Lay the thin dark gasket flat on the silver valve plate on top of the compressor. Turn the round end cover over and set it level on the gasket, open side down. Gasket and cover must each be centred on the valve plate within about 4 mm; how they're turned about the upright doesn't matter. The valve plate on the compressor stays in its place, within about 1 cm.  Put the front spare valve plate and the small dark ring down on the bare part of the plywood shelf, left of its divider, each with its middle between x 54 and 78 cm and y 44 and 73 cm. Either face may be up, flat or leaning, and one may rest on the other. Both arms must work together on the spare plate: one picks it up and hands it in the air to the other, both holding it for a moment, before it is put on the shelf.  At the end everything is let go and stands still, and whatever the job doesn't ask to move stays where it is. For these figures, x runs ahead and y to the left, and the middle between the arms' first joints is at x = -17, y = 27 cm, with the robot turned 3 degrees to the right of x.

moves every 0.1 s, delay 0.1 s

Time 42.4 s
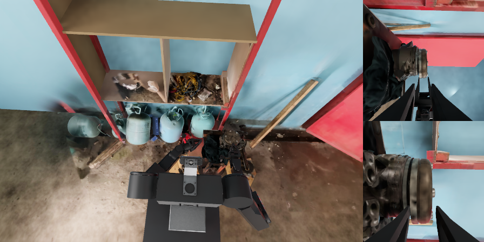C561 R599820375501505600499400505035e618788259 L545820383591500543500400501021e448804309

R496497506
R496497505
R496498505
R496498505
R496497505
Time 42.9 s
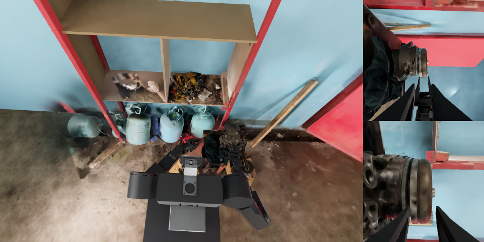C561 R599820375501505600499400505035e618788259 L545820383591500543500400501021e448804309

R498498503
R499499502
hold
hold
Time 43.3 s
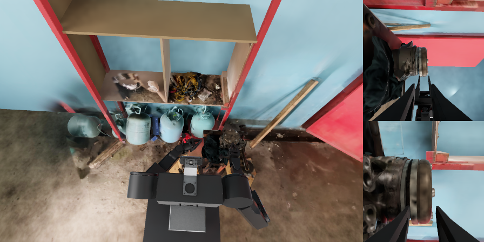C561 R598819376501505600500400505035e618788260 L545820383591500543500400501021e448804309

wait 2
R500500497
R500500494
R500500492
R500500492
R499500493
